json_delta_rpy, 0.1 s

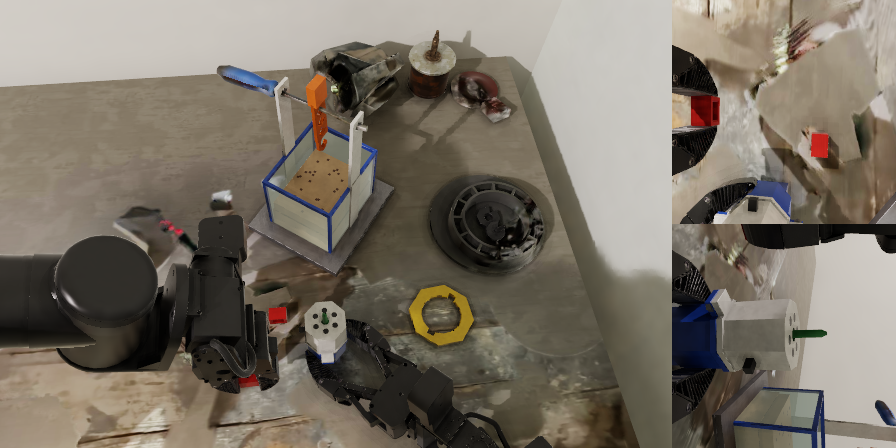R 385 109 33, 53 83 -18, 84 -54 0, 53. L 307 196 82, -3 -1 -100, 28 -96 0, 26. Camera 150 59 777, 50 8 -86, 15 -99 0

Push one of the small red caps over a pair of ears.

{"right": {"position": {"x": 0.2, "y": 0.3, "z": 0.9}, "rotation": {"roll": 0.1, "pitch": -0.1, "yaw": 0.0}, "grip": 0.11}, "left": {"position": {"x": -3.1, "y": -23.4, "z": 7.7}, "rotation": {"roll": -0.5, "pitch": 1.2, "yaw": 1.6}, "grip": 0.00}}
